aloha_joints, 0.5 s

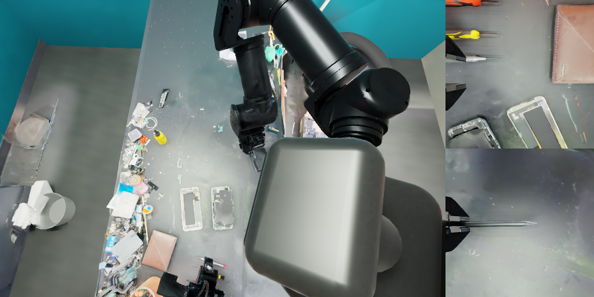R joints 83 -139 -17 -141 -23 46 4, 151 -249 46, -5 3 -100, 83 56 -3, 6. L joints -27 81 -83 -135 112 15 40, 181 198 79, 13 -30 -95, -2 -95 30, 26. Camera 178 26 897, 9 -28 -96, -95 -30 0
[-0.480, 1.419, -1.441, -2.361, 1.956, 0.260, 0.696, 0.24, 1.455, -2.420, -0.294, -2.459, -0.403, 0.801, 0.067, 0.05]

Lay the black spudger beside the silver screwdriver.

[-0.470, 1.449, -1.441, -2.386, 1.934, 0.226, 0.613, 0.29, 1.422, -2.352, -0.386, -2.412, -0.519, 0.661, 0.175, 0.00]
